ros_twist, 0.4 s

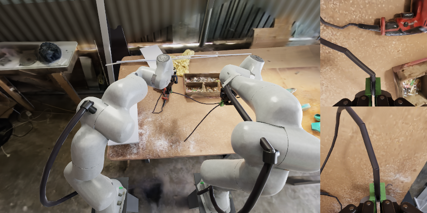R 424 -403 248, -6 20 -98, -97 -26 1, 8. L 585 -95 200, 14 -13 -98, 96 -24 17, 7. Camera -133 -13 1112, 55 -1 -84, -5 -100 -3

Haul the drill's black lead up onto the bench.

right_twist: {linear: {x: 0.002, y: -0.099, z: -0.066}, angular: {x: 0.01, y: 0.02, z: -0.20}}
right_gripper: {position: 0.000}
left_twist: {linear: {x: -0.043, y: -0.048, z: -0.061}, angular: {x: 0.00, y: 0.06, z: 0.04}}
left_gripper: {position: 0.000}
